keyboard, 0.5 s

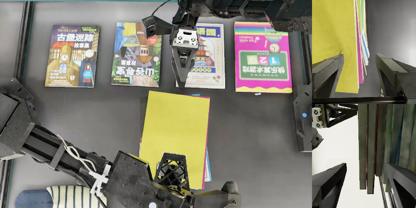R 52 665 236, -14 -1 -99, 0 100 -1, 47. L 17 633 -20, 2 99 12, -14 12 -98, 37. Camera 809, -2 97 25, 100 2 0

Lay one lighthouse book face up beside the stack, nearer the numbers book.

R> s1 x1 L> f9 x1
